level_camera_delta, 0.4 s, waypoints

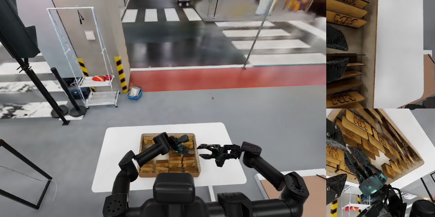R 248 1016 538, -74 59 32, -38 -76 53, 49. L 189 1142 597, 64 76 4, 6 1 -100, 14. Camera 1249, -1 72 69, 100 1 0

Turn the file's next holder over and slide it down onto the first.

R504504499502500500501 L499525499500500500497
